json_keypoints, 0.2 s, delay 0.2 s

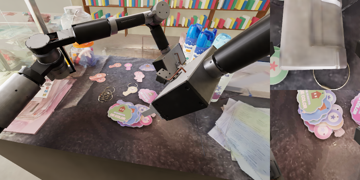R 379 -3 146, 25 48 -84, 88 -47 0, 82. L 594 -119 42, -21 -53 -82, -88 47 -8, 82. Base. Head 9 41. Camera 140 13 394, 74 12 -66, 16 -99 0
{"right": {"points": [348.2, -61.4, 246.7, 333.7, 20.7, 146.5, 423.8, -27.2, 146.1]}, "left": {"points": [619.2, -54.7, 140.3, 549.4, -95.1, 37.8, 639.3, -142.6, 46.1]}, "base": [0.0, 0.0, 0.000], "head": [0.159, 0.722]}

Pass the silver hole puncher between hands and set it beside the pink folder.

{"right": {"points": [348.3, -61.3, 246.9, 333.5, 20.7, 146.6, 423.6, -27.1, 146.1]}, "left": {"points": [613.9, -63.4, 126.1, 559.6, -112.4, 25.5, 617.2, -142.7, 30.3]}, "head": [0.158, 0.720]}
